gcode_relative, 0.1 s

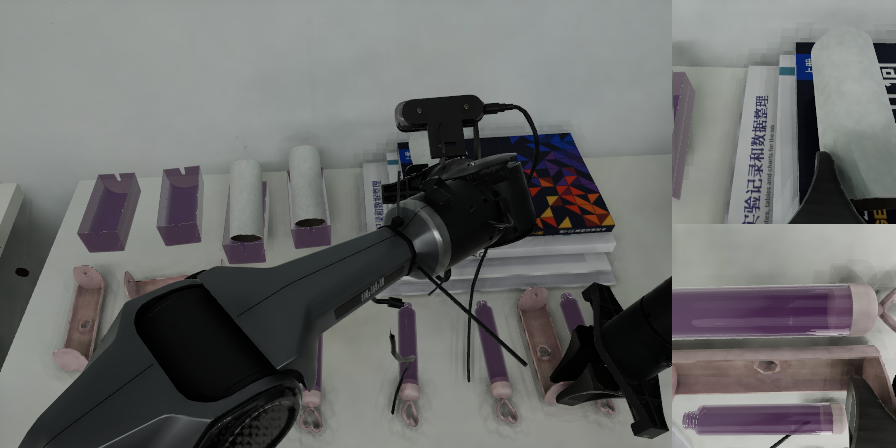R 267 -182 32, 0 42 -91, -100 0 0, 15. L 489 -74 103, 76 3 -65, 4 -100 1, 38. Camera 12 29 565, 67 3 -74, -1 -100 -4

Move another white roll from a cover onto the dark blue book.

T1 G91 G1 X0.3 Y-2.4 Z13.9 A0.1 B-0.4 C0.5 S16.2
T2 G91 G1 X0.4 Y0.3 Z-3.6 A0.0 B0.0 C0.0 S31.6
